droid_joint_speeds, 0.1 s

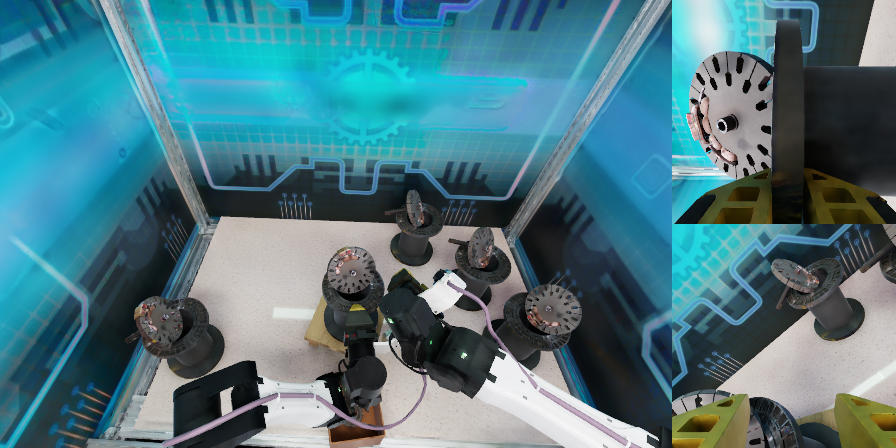R joints 55 76 71 -32 57 68, 310 -109 327, 94 -12 -33, -30 -77 -56, 41. L joints -68 102 48 54 -75 90, 292 6 226, 99 12 0, 0 -1 -100, 13. Camera -59 43 895, 68 3 -73, 5 -100 1

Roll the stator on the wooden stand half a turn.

[0.17, 0.44, 0.57, -0.15, -0.39, 1.22, 0.56, 0.00, -0.01, 0.00, -0.01, 0.00, 0.00, 1.00]
